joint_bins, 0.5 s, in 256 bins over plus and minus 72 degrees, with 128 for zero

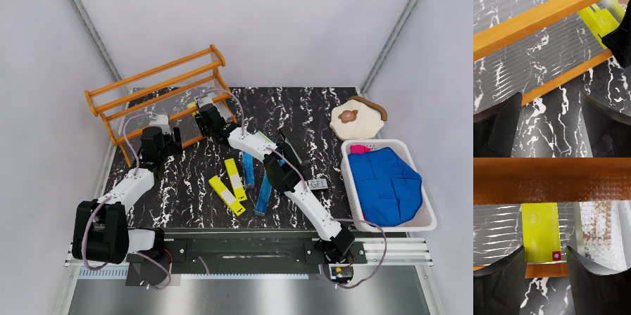R joints 45 153 133 -13 14 8, 511 161 46, 74 41 -53, 49 -87 0, 44. L joints -6 74 36 11 -7 -3, 379 283 131, 90 2 -43, 2 -100 0, 68. Camera -170 9 941, 51 2 -86, 1 -100 -2

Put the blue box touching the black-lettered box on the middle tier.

130 90 70 150 139 136 133 92 114 113 126 94 110 190
